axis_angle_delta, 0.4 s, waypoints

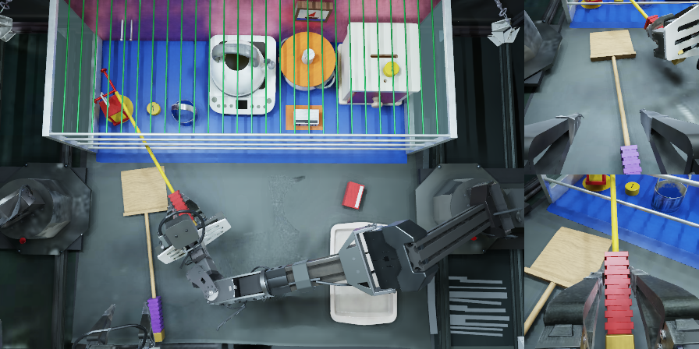R 12 159 62, 77 45 -45, 49 -87 -3, 23. L -197 241 112, 81 3 -58, 2 -100 -2, 53. Camera -1 -7 853, 9 -2 -100, 0 -100 2

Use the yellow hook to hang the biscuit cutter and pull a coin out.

right position: 0.0 -0.2 -0.4; rotation: -0.93 -0.34 -0.14 0.3; gripper: 0.0
left position: -0.1 0.0 0.1; rotation: 0.52 -0.18 -0.83 0.4; gripper: 5.4
